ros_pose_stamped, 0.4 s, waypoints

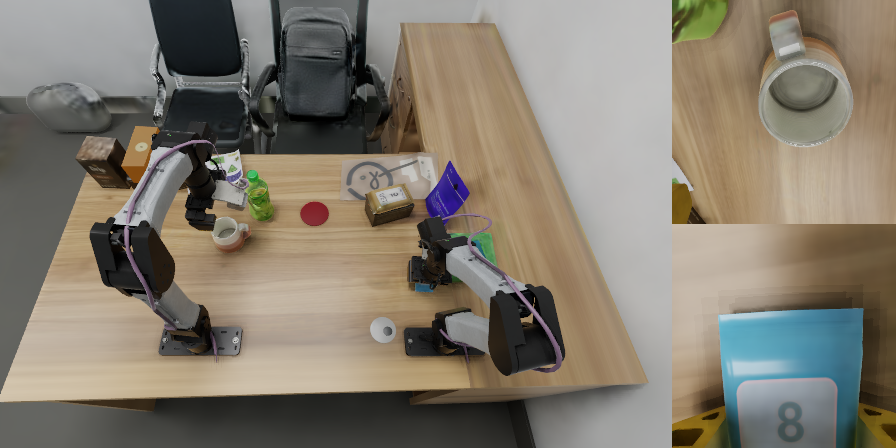R 174 -278 13, 15 -1 -99, -8 -100 0, 46. L 296 282 169, 4 0 -100, -100 6 -4, 94. Camera -195 -10 945, 50 -2 -87, 0 -100 2
right_pose: {position: {x: 0.1736, y: -0.2783, z: 0.0127}, orientation: {x: 0.996, y: -0.040, z: 0.074, w: 0.003}}
right_gripper: {position: 0.0463}
left_pose: {position: {x: 0.2958, y: 0.2823, z: 0.1694}, orientation: {x: -0.687, y: 0.726, z: -0.015, w: 0.015}}
left_gripper: {position: 0.0935}

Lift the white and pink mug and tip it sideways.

right_gripper: {position: 0.0405}
left_pose: {position: {x: 0.2902, y: 0.2822, z: 0.1626}, orientation: {x: -0.686, y: 0.727, z: 0.002, w: -0.003}}
left_gripper: {position: 0.0944}
